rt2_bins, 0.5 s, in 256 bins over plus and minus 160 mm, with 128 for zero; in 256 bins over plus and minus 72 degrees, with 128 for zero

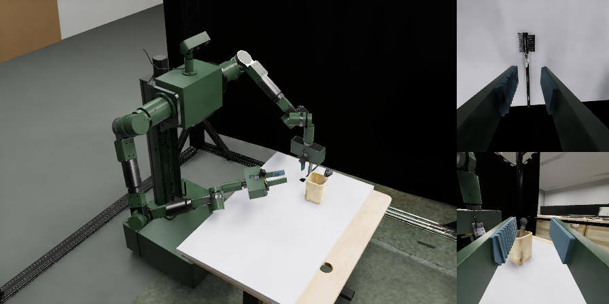R 622 -73 170, 74 65 18, 66 -75 1, 43. L 606 189 46, 0 11 -99, -100 6 1, 30. Base. Head 0 49. Camera 1302 -1373 1285, -49 67 -56, 81 59 0

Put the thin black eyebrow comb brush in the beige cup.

0 128 128 128 128 128 128 126 128 128 125 128 128 128 172 128 128 128 128 128
